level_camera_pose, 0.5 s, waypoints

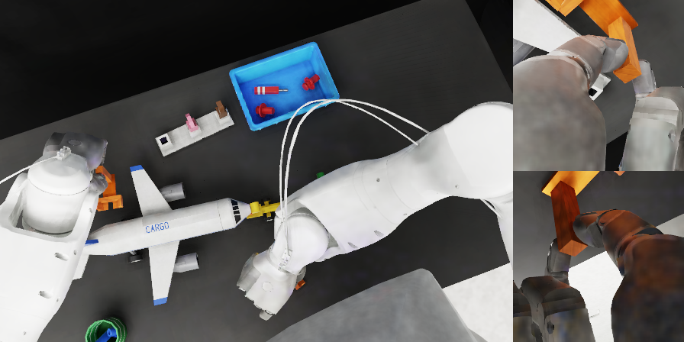R 38 950 -43, 7 99 -10, 79 1 62, 10, tips -38 -89 191, -35 -106 191, -19 -80 96, 0 -82 92, 20 -87 81. L -283 867 178, -11 98 -15, -27 12 95, 9, tips -38 92 190, -38 109 193, -17 78 100, 1 80 93, 21 83 84. Camera 998, 0 98 20, 100 0 0
R510738239507599490579501562010t500500500i500500500m500500500r500500500l500500500 L429717294489598485473512595009t500500500i500500500m500500500r500500500l500500500

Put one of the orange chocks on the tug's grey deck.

R508735240505599488583503556000 L429717294489598485473512595000
